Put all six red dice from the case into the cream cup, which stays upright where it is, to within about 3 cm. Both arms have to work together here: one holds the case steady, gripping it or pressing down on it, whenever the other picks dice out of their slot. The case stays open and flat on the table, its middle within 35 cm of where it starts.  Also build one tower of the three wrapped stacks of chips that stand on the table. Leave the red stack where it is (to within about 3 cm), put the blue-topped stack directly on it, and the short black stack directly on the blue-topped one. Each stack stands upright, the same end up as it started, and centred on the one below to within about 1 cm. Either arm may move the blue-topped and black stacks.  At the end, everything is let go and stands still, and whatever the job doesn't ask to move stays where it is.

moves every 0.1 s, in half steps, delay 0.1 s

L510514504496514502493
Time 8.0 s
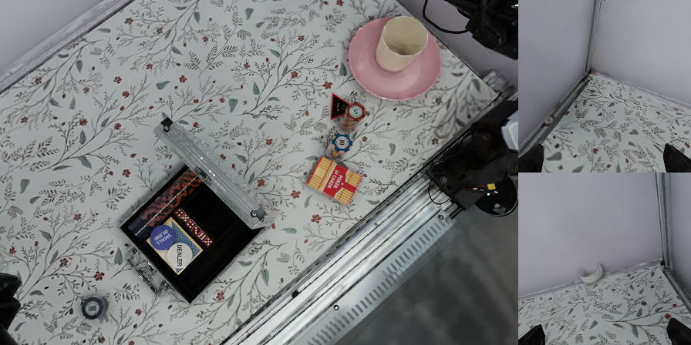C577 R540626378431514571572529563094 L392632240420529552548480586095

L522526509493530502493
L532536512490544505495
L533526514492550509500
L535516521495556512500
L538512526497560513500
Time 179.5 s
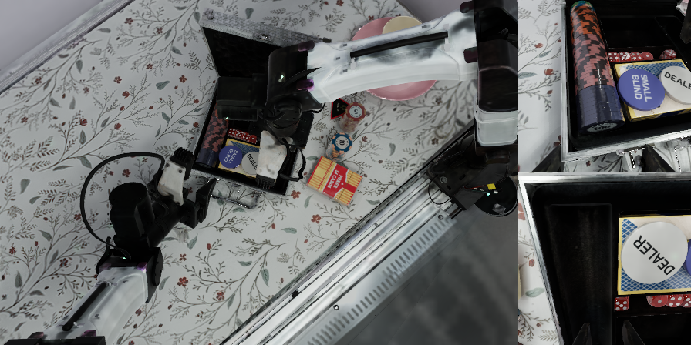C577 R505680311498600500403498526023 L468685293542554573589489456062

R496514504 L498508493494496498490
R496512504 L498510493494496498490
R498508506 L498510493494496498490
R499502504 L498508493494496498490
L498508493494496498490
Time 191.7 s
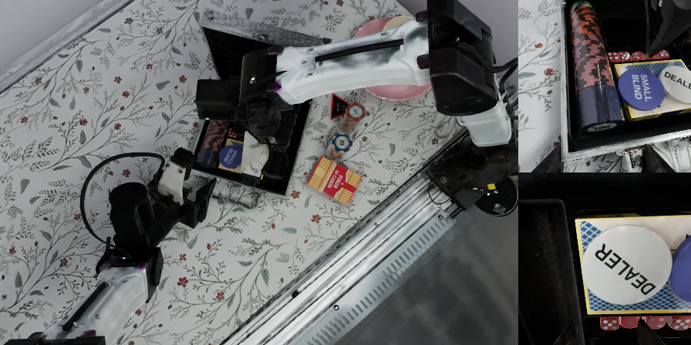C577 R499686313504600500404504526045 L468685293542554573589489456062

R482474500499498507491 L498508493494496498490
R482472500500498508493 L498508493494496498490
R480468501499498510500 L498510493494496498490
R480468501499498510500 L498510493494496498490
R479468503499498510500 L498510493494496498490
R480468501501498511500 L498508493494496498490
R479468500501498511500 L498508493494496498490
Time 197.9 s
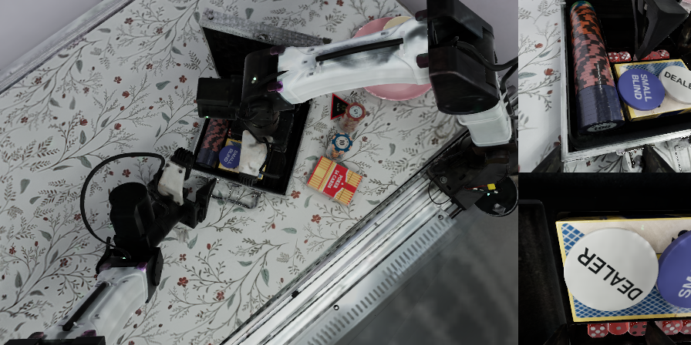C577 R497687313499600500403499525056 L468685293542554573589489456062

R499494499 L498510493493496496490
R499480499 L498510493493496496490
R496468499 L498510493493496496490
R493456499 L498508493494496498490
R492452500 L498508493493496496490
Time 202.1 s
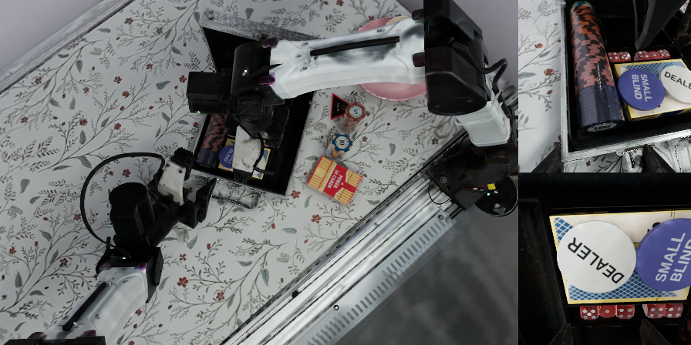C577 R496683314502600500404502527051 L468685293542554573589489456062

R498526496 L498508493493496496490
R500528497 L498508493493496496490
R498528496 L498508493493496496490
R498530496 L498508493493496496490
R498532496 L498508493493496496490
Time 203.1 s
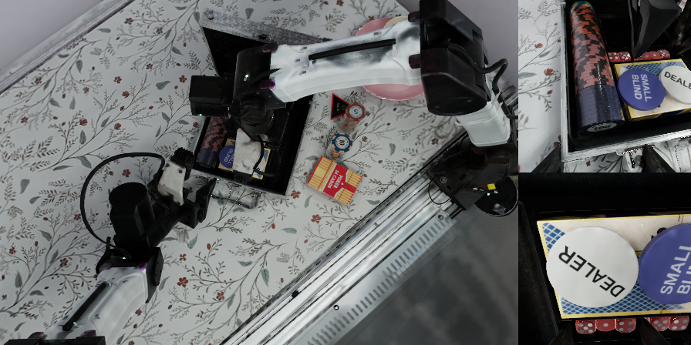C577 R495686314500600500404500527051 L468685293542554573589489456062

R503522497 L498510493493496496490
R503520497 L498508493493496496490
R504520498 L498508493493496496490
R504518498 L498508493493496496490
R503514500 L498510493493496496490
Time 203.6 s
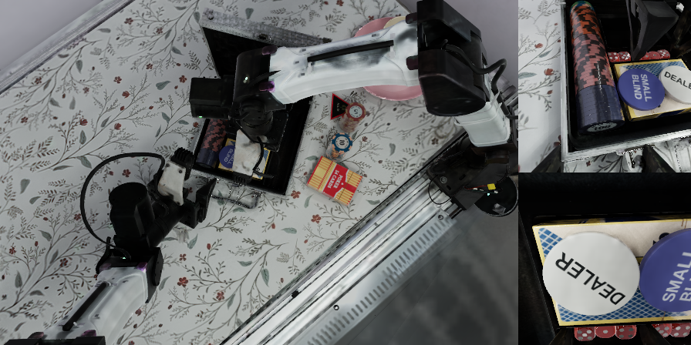C577 R495687314500600500404500527051 L468685293542554573589489456062

R504512501 L498508493493496496490
R506512500 L498508493493496496490
R503512500 L498508493493496496490
R503512500 L498508493493496496490
R504512498 L498510493493496496490
R503512500 L498508493493496496490
R503512500 L498508493493496496490
R503512500 L498508493493496496490
R503512500 L498510493493496496490
R503512500498498496488 L498508493493496496490
R500514500497498495488 L498508493493496496490
R501514501498498493491 L498508493493496496490
R503514500498500493495 L498508493493496496490
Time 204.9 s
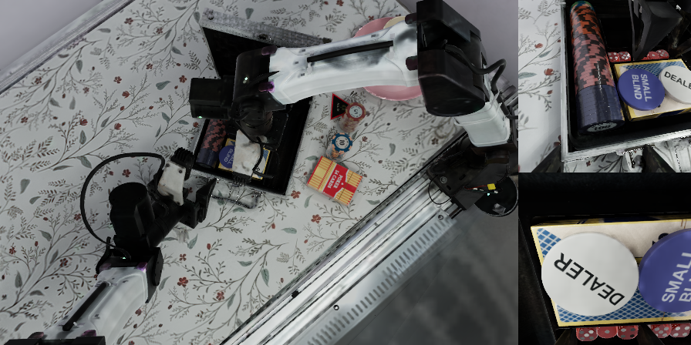C577 R495687314500600500404500527044 L468685293542554573589489456062

R503504500498500496495 L498508493493496496490
R501492501498498496495 L498508493493496496490
R500480500499498499505 L498508493493496496490
R500468500 L498508493493496496490
R501456501 L498510493493496496490
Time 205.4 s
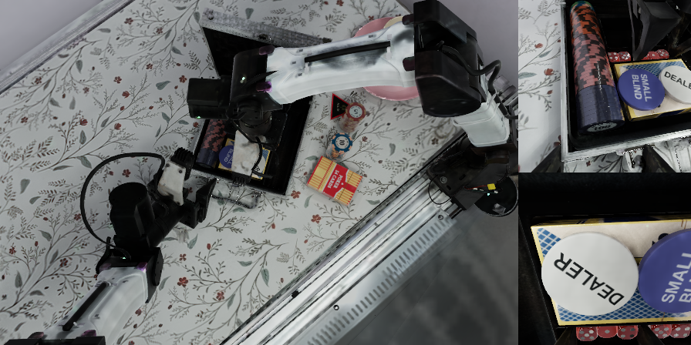C577 R495687314502600500404502527044 L468685293542554573589489456062

R500442500500498503500 L498508493493496496490
R500444500 L498508493493496496490
R496448502 L498508493493496496490
R492448500499500507500 L498508493493496496490
R500500500500500500500 L498508493493496496490
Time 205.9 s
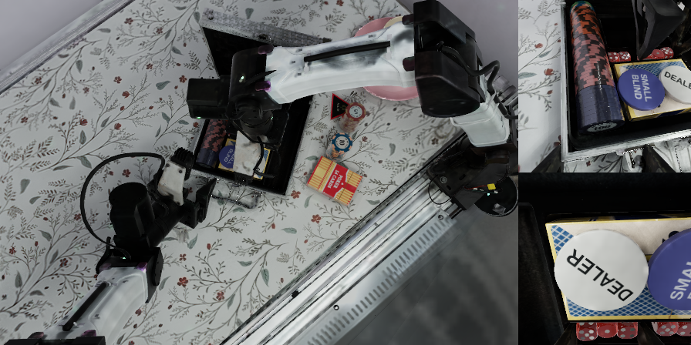C577 R496687313504600500404504527044 L468685293542554573589489456062

L498508493493496496490
L498510493493496496490
R499494501 L498508493493496496490
R500494500 L498508493493496496490
R500478500499500504500 L498508493493496496490
R500460500499498507500 L498508493493496496490
R501438501499498507500 L498508493493496496490
R504416501499498510500 L498508493493496496490
R522380496499500510500 L498508493493496496490
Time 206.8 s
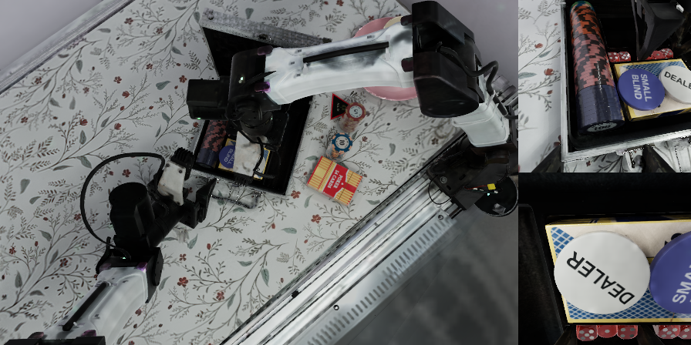C577 R496687313505600499404505527044 L468685293542554573589489456062

R538344494499502510500 L498508493493496496490
R529356494501502511500 L498508493493496496490
R553376488500504508500 L498508493493496496490
R566408483500508508500 L498508493493496496490
R585426479500510506500 L498508493493496496490
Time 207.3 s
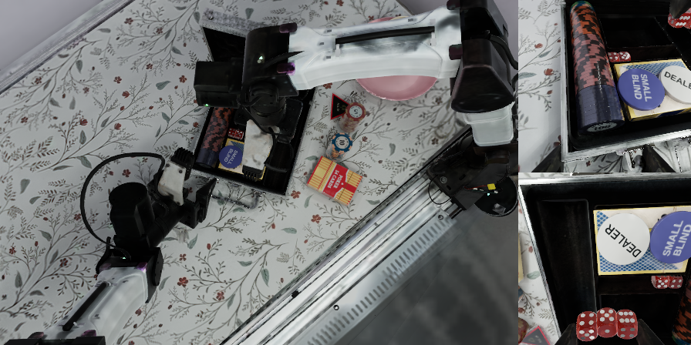C577 R502673312504600499404504528044 L468685293542554573589489456062

R595432477500512506500 L498508493493496496490
R588436479501514511500 L498508493493496496490
R588442479501514511500 L498508493493496496490
R556454485501512511500 L498508493493496496490
R550456491499512513500 L498508493493496496490
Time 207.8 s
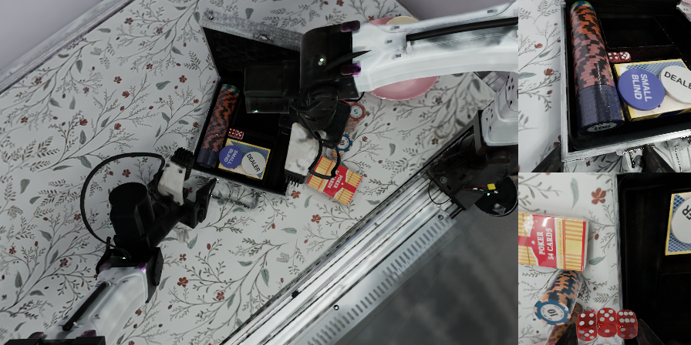C577 R521667308506600500406506533044 L468685293542554573589489456062

R556460497499514513500 L498508493493496496490
R582462498499516510500 L498508493493496496490
R582456516499520513500 L498508493493496496490
R574456534501522514500 L498508493493496496490
R572466548499524510500 L498508493493496496490
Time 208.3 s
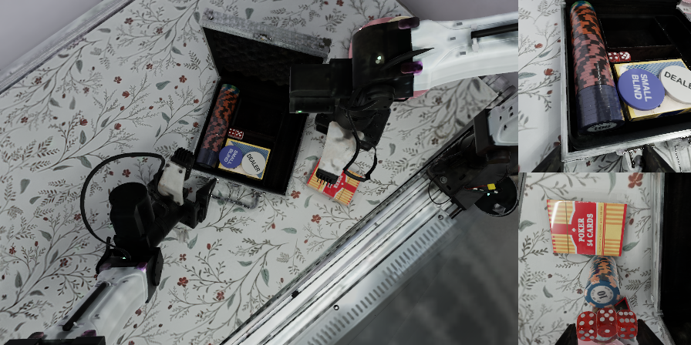C577 R535664308504600500409504540044 L468685293542554573589489456062

R566474567500526506500 L498508493493496496490
R558478576499524504500 L498508493493496496490
R551478581500520506500 L498508493493496496490
R537480554500510506500 L498508493493496496490
R539480553500506506500 L498508493493496496490
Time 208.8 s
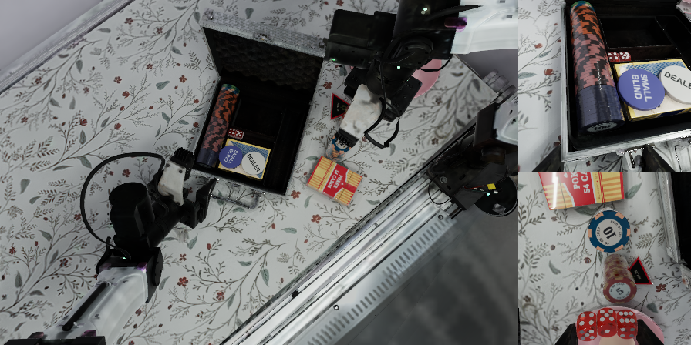C577 R546662322502600499418502557044 L468685293542554573589489456062

R540480557500506506500 L498508493493496496490
R547482574502510504500 L498508493493496496490
R539482556502508504500 L498508493493496496490
R537482552502504504500 L498508493493496496490
R540482557502506504500 L498508493493496496490
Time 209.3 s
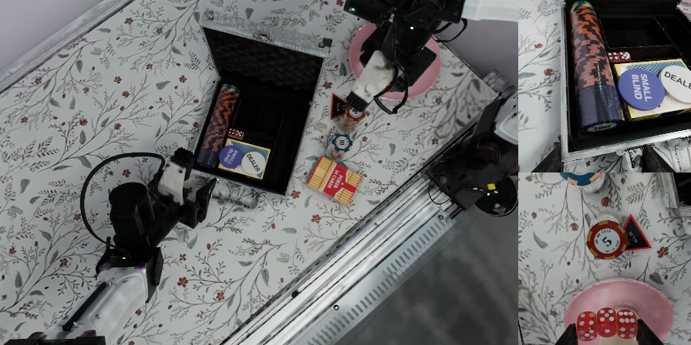C577 R553662334502600499424502565044 L468685293542554573589489456062

R547480574502510504500 L498508493493496496490
R537480557502508504500 L498508493493496496490
R532480555502504504500 L498508493493496496490
R529480558502504504500 L498508493493496496490
R532480566502508504500 L498508493493496496490
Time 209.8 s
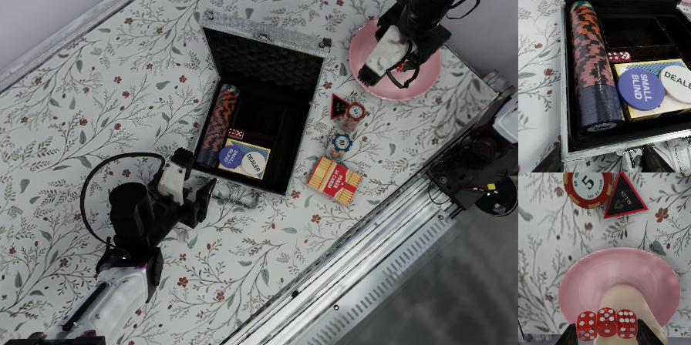C577 R561662345502600498430503571044 L468685293542554573589489456062

R527476566505508507500 L498508493493496496490
R517472556506504508500 L498510493493496496490
R511472548506502508500 L498510493493496496490
R508472545506502508500 L498508493493496496490
R507472541506502508500 L498508493493496496490
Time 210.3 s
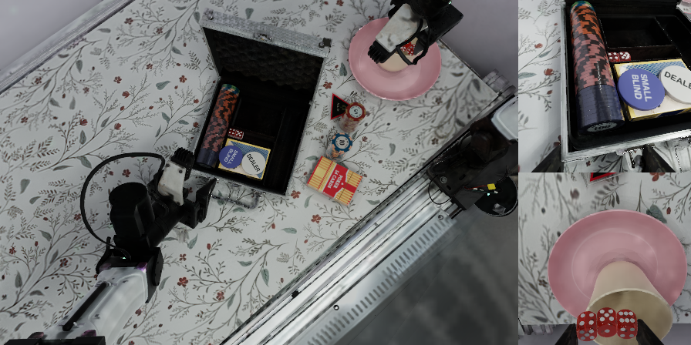C577 R567663354503600496436505577044 L468685293542554573589489456062

R503472535507500507500 L498510493493496496490
R500472533507500507500 L498508493493496496490
R500472533507500507500 L498508493493496496490
R503472532507502507500 L498508493493496496490
R505472534507502507500 L498508493493496496490
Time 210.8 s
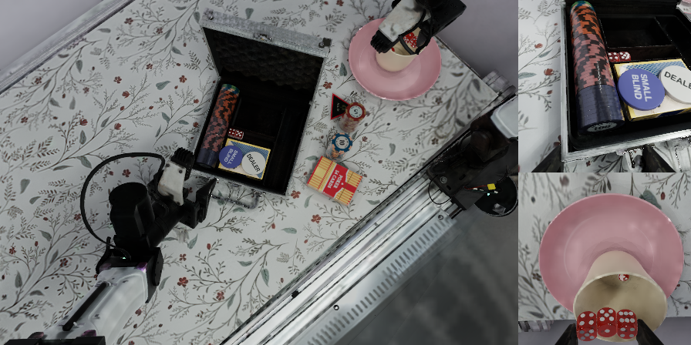C577 R569663358503600495438506578044 L468685293542554573589489456062

R501472525507500507500 L498508493493496496490
R497472521507498507500 L498508493493496496490
R495472517507498507500 L498508493493496496490
R495472517507498507500 L498508493493496496490
R497472516507498507500 L498508493493496496490
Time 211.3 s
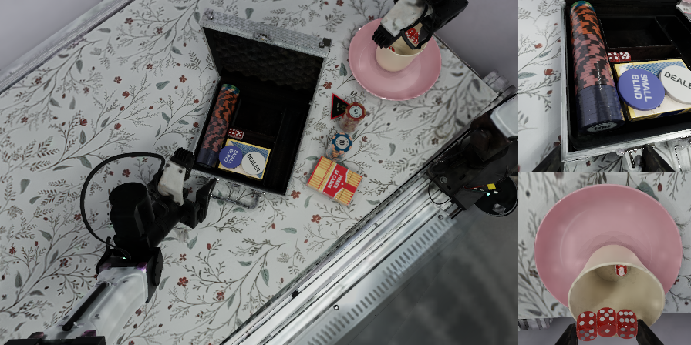C577 R570663360503600495439506579044 L468685293542554573589489456062

R497472516507498507500 L498508493493496496490
R498476511507498507500 L498508493493496496490
R499484504504500504500 L498508493493496496490
R500490497 L498508493493496496490
R498490496 L498508493493496496490
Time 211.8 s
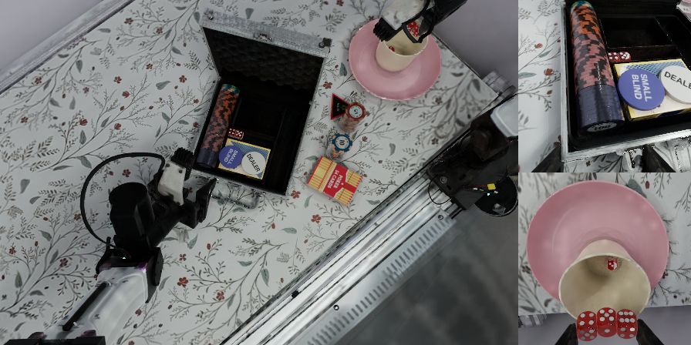C577 R569661362501600498438502579044 L468685293542554573589489456062

R500492497 L498508493493496496490
R499494499 L498508493493496496490
L498508493493496496490
L498508493493496496490
L498508493493496496490
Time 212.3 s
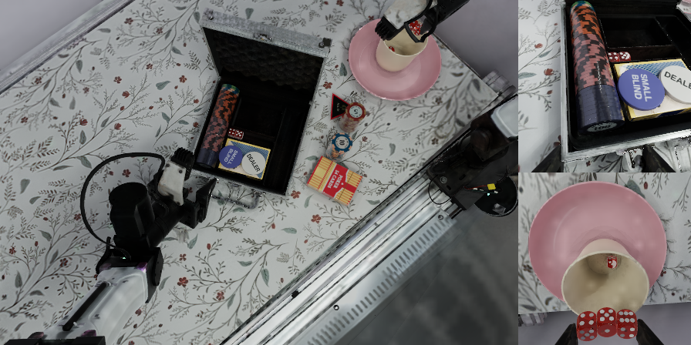C577 R569660362500600499438501579044 L468685293542554573589489456062

R496520496 L498508493493496496490
R493538493 L498508493493496496490
R493558493 L498508493493496496490
R494572492 L498508493493496496490
R494570498 L498508493493496496490
R492554500 L498508493493496496490
R492550500 L498508493493496496490
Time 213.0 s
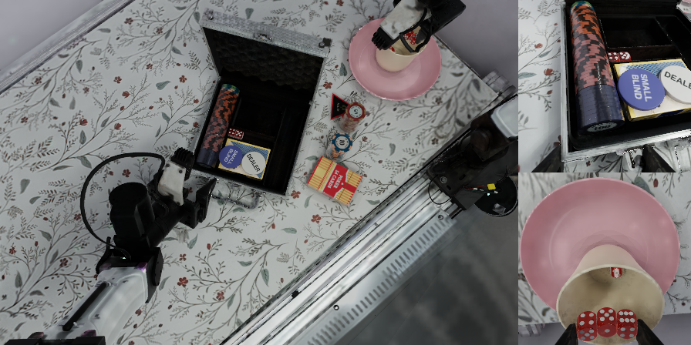C577 R570667361500600499439501579044 L468685293542554573589489456062

R493548499 L498508493493496496490
R495550493 L498508493493496496490
R495548493 L498508493493496496490
R497548492 L498508493493496496490
R497546492 L498508493493496496490
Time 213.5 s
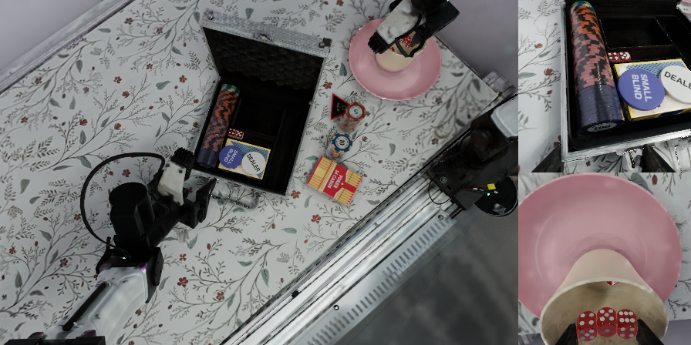C577 R569671362499600501439499579044 L468685293542554573589489456062

R498548490494500498500 L498508493493496496490
R498542490494500498500 L498508493493496496490
R498536490494500498500 L498508493493496496490
R499530489 L498508493493496496490
R501528487494500498514 L498508493493496496490
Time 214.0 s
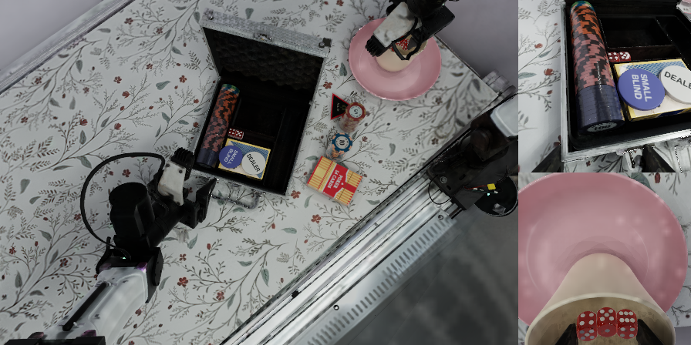C577 R569674363499600501439498579044 L468685293542554573589489456062

R501528487494500498507 L498508493493496496490
R502528486494500498505 L498508493493496496490
R501524487494500498500 L498508493493496496490
R498514493 L498508493493496496490
R497504497 L498508493493496496490
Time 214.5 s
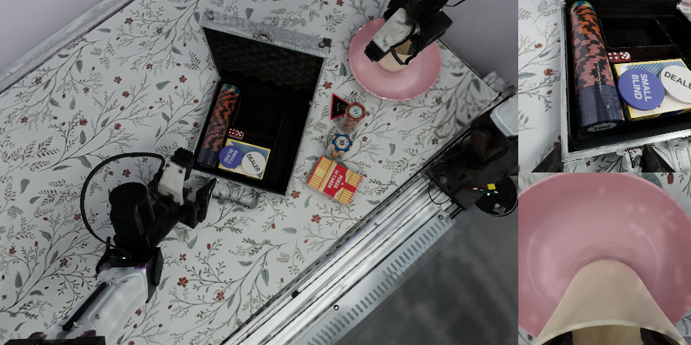C577 R569677361500600499439500579051 L468685293542554573589489456062

R500504497 L498508493493496496490
R500504497 L498508493493496496490
R500504497 L498508493493496496490
R500504497 L498508493493496496490
R503502497 L498508493493496496490
R503502497 L498508493493496496490
R501502499 L498508493493496496490
L498508493493496496490
L498508493493496496490
L498508493493496496490
L498508493493496496490
L498508493493496496490
L498508493493496496490
L498508493493496496490
R501472499 L498508493493496496490
R501440499 L498508493493496496490
R493400483499496499500 L498508493493496496490
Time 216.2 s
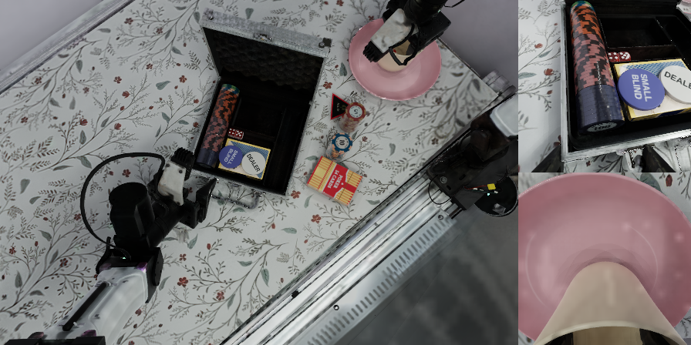C577 R569677361500600498439501579051 L468685293542554573589489456062

R484364473501492499500 L498510493493496496490
R470382449504486501500 L498508493493496496490
R469414424506484502500 L498508493493496496490
R472448408503484500500 L498508493493496496490
R482466430503490500500 L498508493493496496490
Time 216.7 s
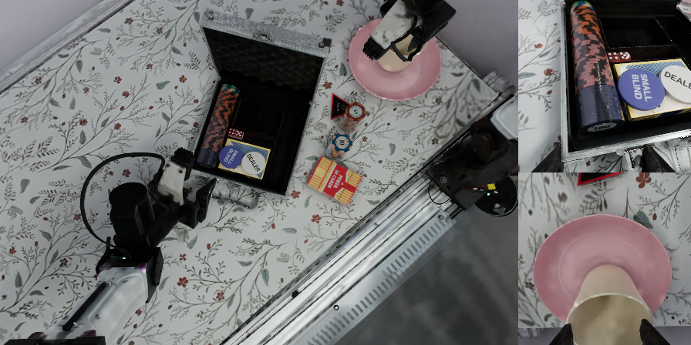C577 R562663354500600498432502573051 L468685293542554573589489456062

R480478432503492500500 L498508493493496496490
R478480432504492501500 L498508493493496496490
R470478422506488502500 L498508493493496496490
R475476438504490504500 L498508493493496496490
R477478442504492504500 L498508493493496496490
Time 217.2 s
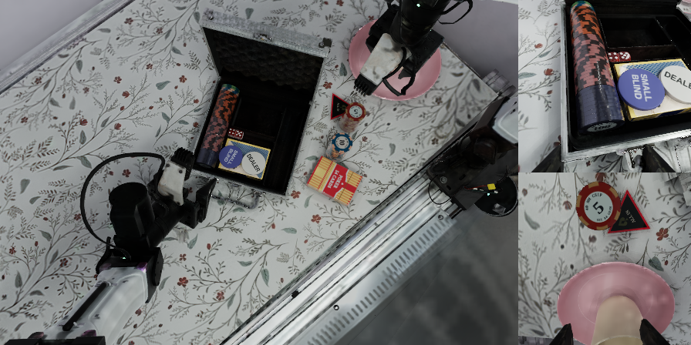C577 R556662339502600497423504564051 L468685293542554573589489456062

R475480438504492504500 L498508493493496496490
R467480425504488504500 L498508493493496496490
R474480439506490505500 L498508493493496496490
R474478442506492505500 L498508493493496496490
R471480442506492505500 L498508493493496496490
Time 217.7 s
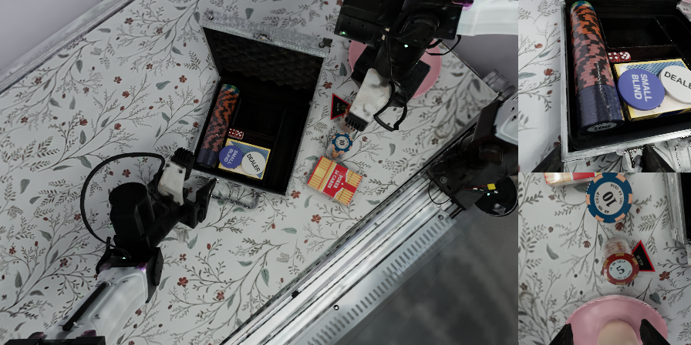C577 R549662326503600497417504555051 L468685293542554573589489456062

R461480430505488507500 L498508493493496496490
R466480445505492507500 L498508493493496496490
R451480456505494507540 L498508493493496496490
R431476460505492512540 L498508493493496496490
R412474451504486514530 L498508493493496496490
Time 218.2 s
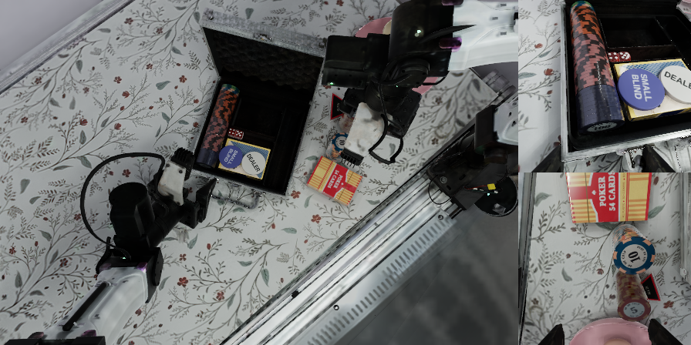C577 R545664313506600497412507548077 L468685293542554573589489456062

R427474462504488514505 L498508493493496496490
R418476481504490517500 L498508493493496496490
R409478497504492517500 L498508493493496496490
R390482501504488517500 L498508493493496496490
R407482503504490517500 L498508493493496496490
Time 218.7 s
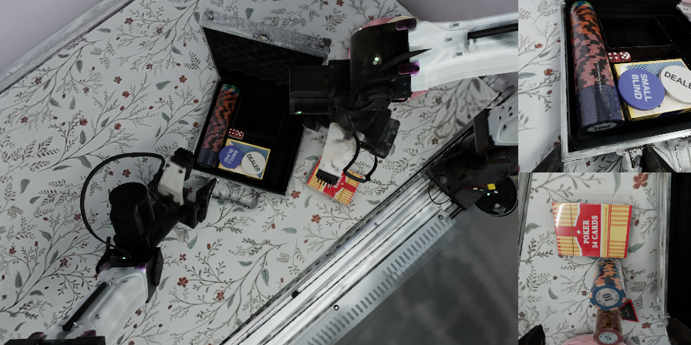C577 R533665307507600498409507541094 L468685293542554573589489456062

R408482510504486517500 L498508493493496496490
R409478515504486517500 L498508493493496496490
R392478522504484517500 L498508493493496496490
R412480521504486514500 L498508493493496496490
R415482523505486512500 L498508493493496496490
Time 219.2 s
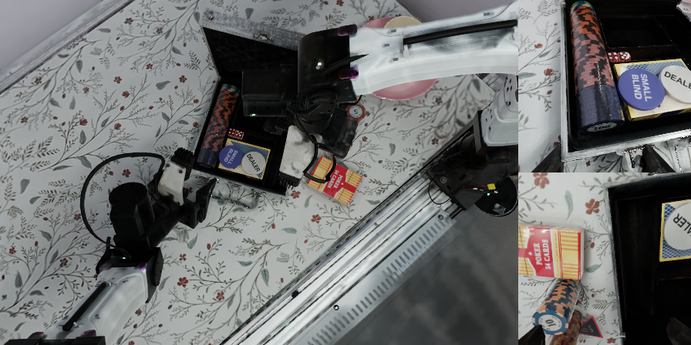C577 R517668307505600498407505535094 L468685293542554573589489456062

R415480529505486512500 L498508493493496496490
R397480534504486514500 L498508493493496496490
R421480532503488511500 L498508493493496496490
R439496529505490507500 L498508493493496496490
R453504525503492505500 L498508493493496496490
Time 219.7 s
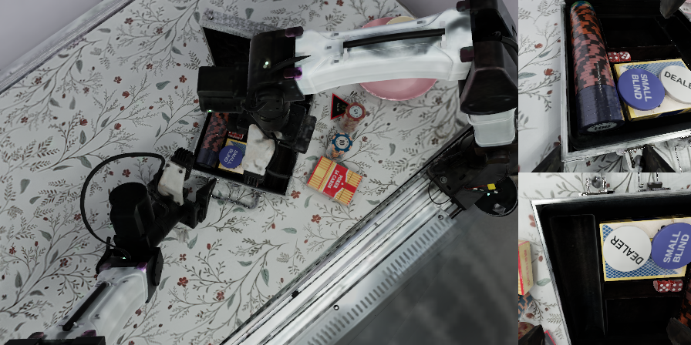C577 R501672310502600498404503529094 L468685293542554573589489456062

R452508524503492505500 L498508493493496496490
R456504522505494507500 L498508493493496496490
R464498522505496510500 L498508493493496496490
R467492519505496512500 L498508493493496496490
R467488519504496514500 L498508493493496496490
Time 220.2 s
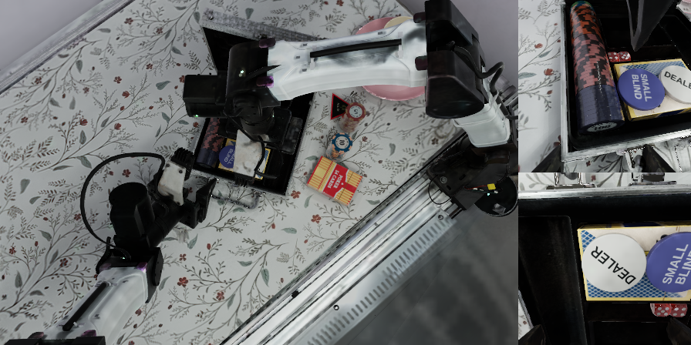C577 R497680311507600497404507527094 L468685293542554573589489456062

R470490519505498512500 L498508493493496496490
R476492518503498511500 L498508493493496496490
R477492517503498511500 L498508493493496496490
R480492517503498511500 L498508493493496496490
R484496518505498510500 L498508493493496496490
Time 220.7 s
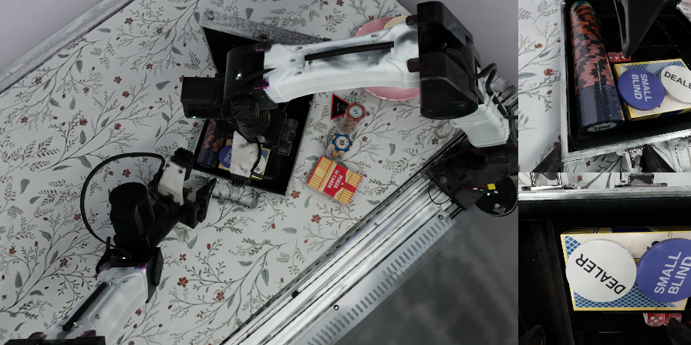C577 R495683311504600498404505526094 L468685293542554573589489456062

R488498516503498508500 L498508493493496496490
R488494516505498507500 L498508493493496496490
R488488516505500507500 L498508493493496496490
R487484515503500508500 L498508493493496496490
R488482516503500508500 L498508493493496496490
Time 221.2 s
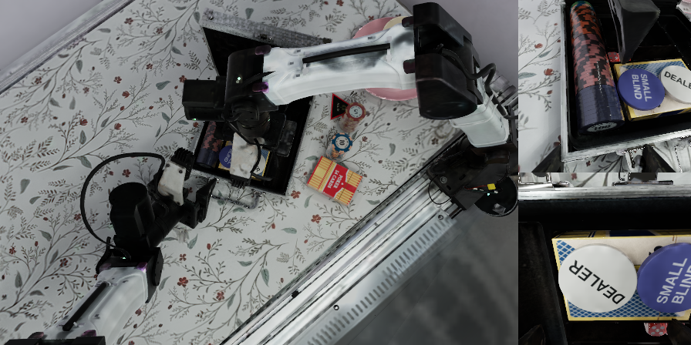C577 R495685311504600498403505526094 L468685293542554573589489456062

R488480516505500507500 L498508493493496496490
R488480516505500507500 L498508493493496496490
R490478515505498507500 L498508493493496496490
R489480512505498507500 L498508493493496496490
R489480509505498507500 L498508493493496496490
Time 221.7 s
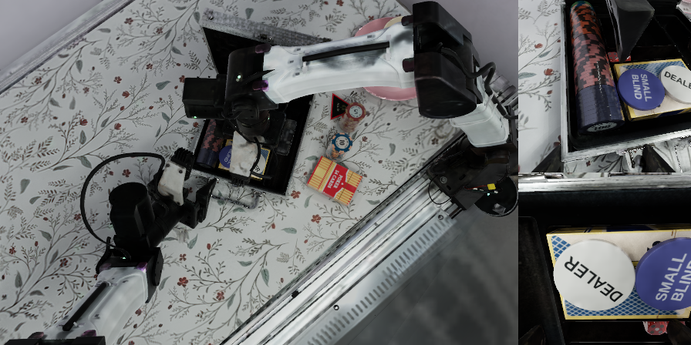C577 R495685312504600498404504526094 L468685293542554573589489456062

R489480506502498507500 L498508493493496496490
R489480503502500507500 L498508493493496496490
R490480502502500507500 L498508493493496496490
R492482500 L498508493493496496490
R493486499 L498508493493496496490
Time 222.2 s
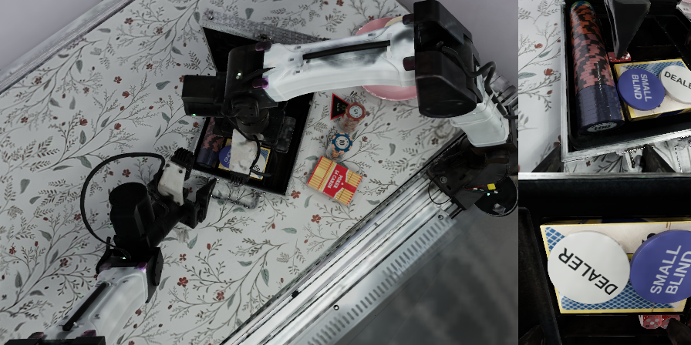C577 R494685313503600499403503525094 L468685293542554573589489456062

R496488499 L498508493493496496490
R497494497 L498510493493496496490
L498510493493496496490
L498508493493496496490
R501504499 L498508493493496496490
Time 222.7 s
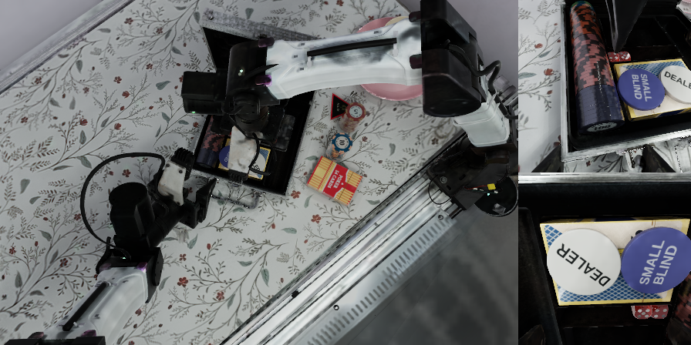C577 R493682314500600500403500525094 L468685293542554573589489456062

L498508493493496496490
L498508493493496496490
L498508493493496496490
L498508493493496496490
R501502499 L498508493493496496490
R503502497 L498508493493496496490
L498508493493496496490
R503508500 L498508493493496496490
R503512503 L498508493493496496490
R503518503 L498508493493496496490
R504522504 L498508493493496496490
R507526504 L498508493493496496490
R511530502 L498508493493496496490
R513532503498502493500 L498508493493496496490
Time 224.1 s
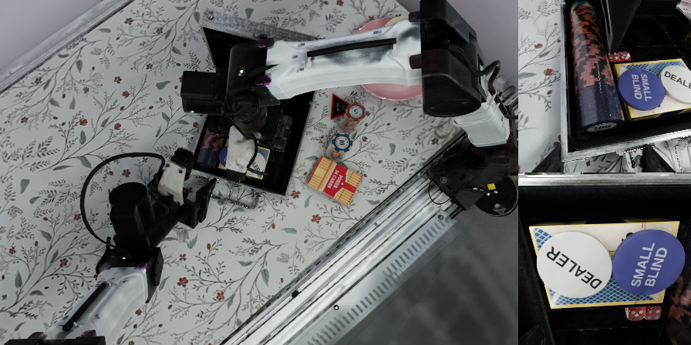C577 R492683314498600500403498525094 L468685293542554573589489456062

R513532503498502493500 L498508493493496496490
R513534501498502493500 L498508493493496496490
R514538502498502493500 L498508493493496496490
R517536502500502492500 L498508493493496496490
R514532502500502492500 L498508493493496496490
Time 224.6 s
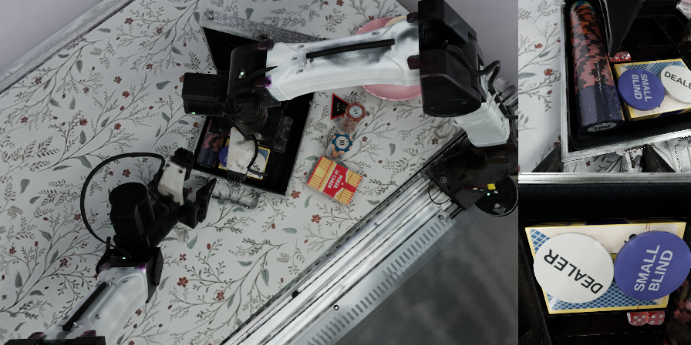C577 R492684314498600500403498525094 L468685293542554573589489456062

R514528502498502493500 L498508493493496496490
R514528502498502493500 L498508493493496496490
R514528502500502492500 L498508493493496496490
R516526503500502492500 L498508493493496496490
R514524502500502492500 L498508493493496496490
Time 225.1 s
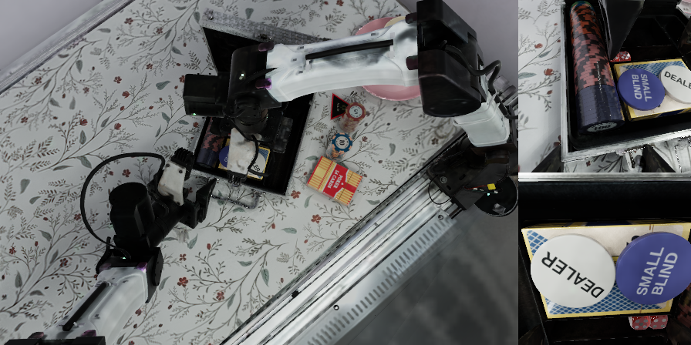C577 R492685314498600500403498525094 L468685293542554573589489456062

R511522502498502493500 L498508493493496496490
R509518502 L498508493493496496490
R506516502 L498508493493496496490
R503512500 L498508493493496496490
R504508498 L498508493493496496490
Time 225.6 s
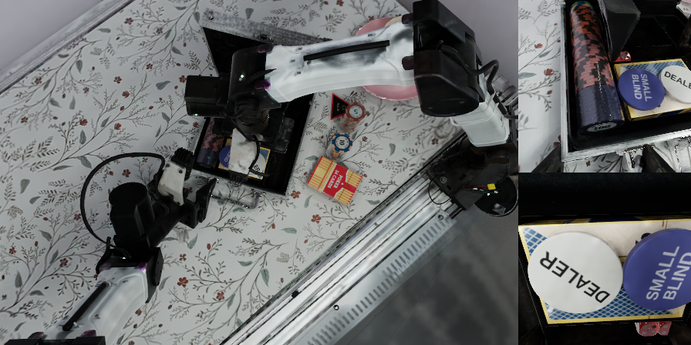C577 R493687314500600500403500526094 L468685293542554573589489456062

R504508498 L498508493493496496490
R503508500 L498508493493496496490
R503508500 L498508493493496496490
R501508499 L498508493493496496490
R501506499 L498508493493496496490
R501508499 L498508493493496496490
R503508500 L498508493493496496490
R501506499 L498508493493496496490
R501506499 L498508493493496496490
R501506499 L498508493493496496490
R505508497500500497471 L498508493493496496490
R508510497500500497471 L498508493493496496490
R514510496500500497479 L498508493493496496490
R500512500 L498508493493496496490
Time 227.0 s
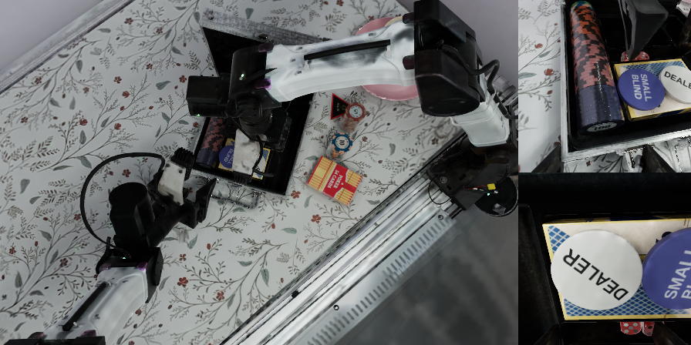C577 R496687313503600498404504526068 L468685293542554573589489456062

R503514500 L498508493493496496490
R504516498 L498508493493496496490
R504500498 L498508493494496495490
R503486500503498503500 L498508493494496495490
R503472500 L498508493493496496490
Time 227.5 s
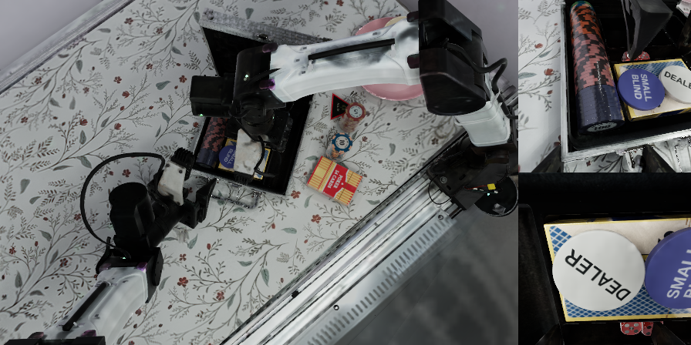C577 R496687313501600498404502527067 L468685293542554573589489456062

R503456500504498504500 L498508493493496496490
R490454502 L498508493494496495490
R482452505503498503500 L498508493494496495490
R482452505 L498508493494496495490
R475456507 L498508493493496496490
R471458509503498508500 L498508493493496496490
R465460509502498510500 L498508493493496496490
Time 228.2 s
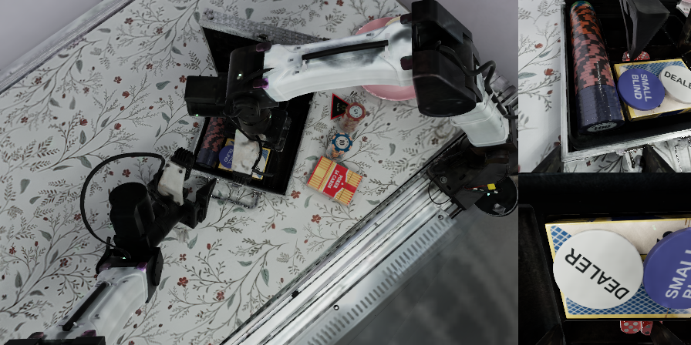C577 R495686313505600498404505527066 L468685293542554573589489456062

R469460507503498508500 L498508493493496496490
R476464506503498508475 L498508493494496495490
R479466505503498508475 L498508493494496495490
R479466505503498508484 L498508493493496496490
R479464505503498508500 L498508493493496496490
